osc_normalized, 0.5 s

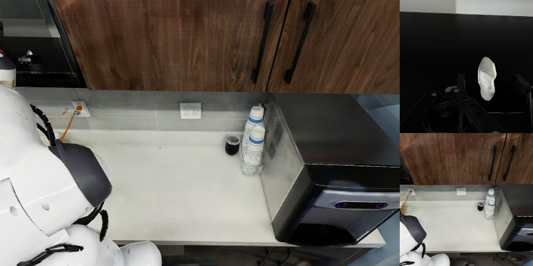R 576 366 674, 93 2 -38, 3 -100 1, 61. Camera -150 -208 1004, 73 -2 -68, -1 -100 2

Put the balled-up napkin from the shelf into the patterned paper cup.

[0.001, 0.010, 0.001, 0.002, -0.002, 0.005, -0.36]
